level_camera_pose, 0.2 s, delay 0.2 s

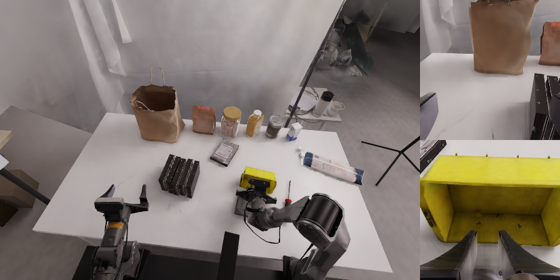R 214 818 404, 15 59 79, 98 3 -21, 20. L -276 666 323, -4 15 99, 100 5 3, 100. Camera 871, 1 77 64, 100 -2 0
R553704351515559579598503479020 L431666331496515599600505503100

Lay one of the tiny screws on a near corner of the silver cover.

R550707353520562576597499476019
